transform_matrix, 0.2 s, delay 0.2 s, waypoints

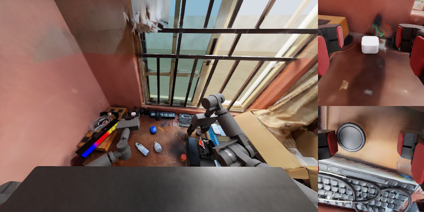R 587 -348 30, 10 0 -99, -14 99 -2, 106. L 780 292 82, 92 14 -37, 14 -99 -4, 106. Base. Head 0 43. Camera 134 -1 795, 73 0 -68, 0 -100 0
right matrix: -0.985 -0.139 0.102 0.587 -0.140 0.990 -0.001 -0.348 -0.101 -0.015 -0.995 0.030; gripper: 0.106
left matrix: 0.376 0.139 0.916 0.780 0.014 -0.989 0.144 0.292 0.927 -0.041 -0.374 0.082; gripper: 0.106
base: 0.000 0.000 0.000
head: 0.000 0.750

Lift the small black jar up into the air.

right matrix: -0.994 -0.044 0.099 0.587 -0.045 0.999 -0.009 -0.338 -0.099 -0.013 -0.995 0.030
left matrix: 0.385 0.138 0.913 0.780 0.014 -0.990 0.144 0.292 0.923 -0.042 -0.383 0.082
base: 0.000 0.000 -0.002
head: 0.000 0.744
